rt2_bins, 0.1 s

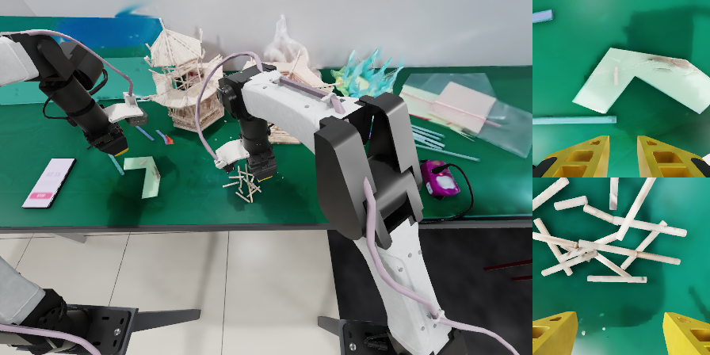R 377 -27 47, 1 1 -100, 91 42 1, 54. L 387 325 99, 0 1 -100, -72 -69 -1, 17. Camera 60 -78 528, 50 5 -86, 5 -100 -3

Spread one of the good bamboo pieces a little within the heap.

0 128 128 125 128 129 129 106 128 128 128 128 128 128 207
